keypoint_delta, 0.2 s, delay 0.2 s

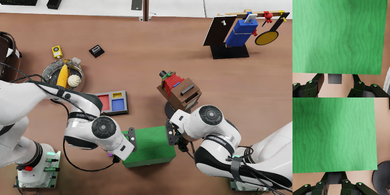R 148 933 210, -16 99 -1, -14 -2 99, 26. L -125 934 169, 0 100 0, 15 0 -99, 56. Camera 1105, 1 91 42, 100 -1 0

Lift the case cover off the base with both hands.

R500501499493499521500501471 L500498502500500507500499497
